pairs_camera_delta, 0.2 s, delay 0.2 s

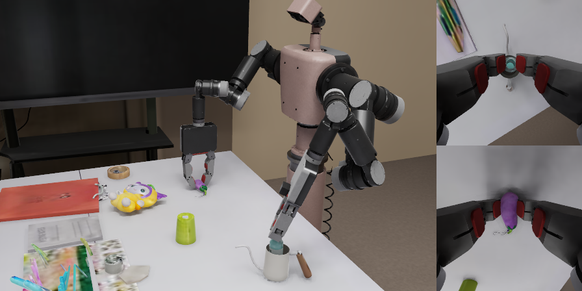R -82 162 2114, -2 93 37, 93 -12 34, 33. L 165 262 1492, -35 85 41, 25 -33 91, 21. Camera 895, 0 -94 -34

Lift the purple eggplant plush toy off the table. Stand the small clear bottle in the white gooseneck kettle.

R: position x=+0 y=+3 z=+1 rotation rx=+0.3 ry=+0.0 rz=+0.4 grip=-1 | L: position x=+1 y=+18 z=+7 rotation rx=+0.2 ry=-0.1 rz=-0.1 grip=-1
